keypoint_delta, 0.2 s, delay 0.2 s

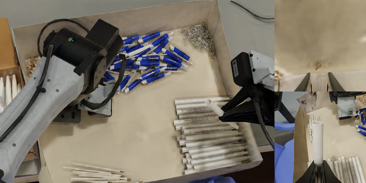R 138 682 171, -83 53 -17, -4 25 97, 8. L -169 836 227, -43 90 1, 3 2 -100, 21. Camera 856, 0 96 29, 100 0 0

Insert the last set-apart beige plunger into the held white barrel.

R500500500500502508500498492 L499515501498498498497499498
